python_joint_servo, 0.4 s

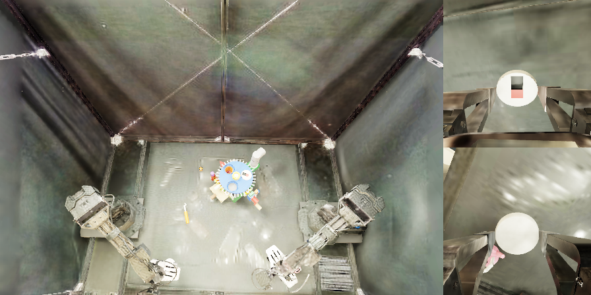R joints 39 -4 34 0 58 8, -195 -237 93, -1 2 -100, 85 53 0, 49. L joints -46 3 29 9 59 48, -204 217 76, 12 -9 -99, 15 99 -7, 49. Camera -223 0 1250, 44 0 -90, 2 -100 1
right.servo_j([0.686, -0.067, 0.585, -0.001, 1.019, 0.143])
right.gripper.move(0.049)
left.servo_j([-0.802, 0.051, 0.506, 0.164, 1.033, 0.829])
left.gripper.move(0.049)

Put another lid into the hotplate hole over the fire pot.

right.servo_j([0.448, -0.431, 0.643, 0.002, 1.211, 0.085])
right.gripper.move(0.006)
left.servo_j([-0.575, -0.014, 0.457, 0.117, 1.109, 0.484])
left.gripper.move(0.006)
